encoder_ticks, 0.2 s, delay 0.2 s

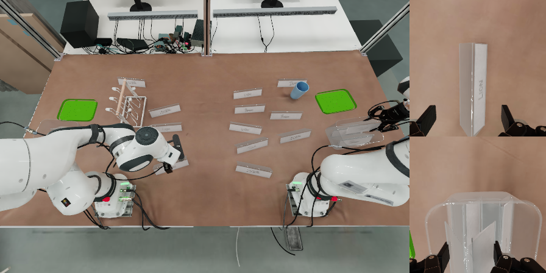R joints -27 13 -25 -129 13 129 22, 314 -898 111, -6 18 -98, -99 -14 4, 61. L joints -48 -19 -24 -166 -14 146 13, 122 220 112, -2 2 -100, -95 -32 2, 89. Camera -53 22 936, 35 1 -94, -1 -100 -1
1741,2196,1762,586,2190,3516,2295,61,1497,1828,1780,155,1891,3704,2198,89

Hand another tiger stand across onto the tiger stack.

1728,2226,1774,583,2237,3550,2256,22,1499,1819,1773,128,1890,3739,2212,89
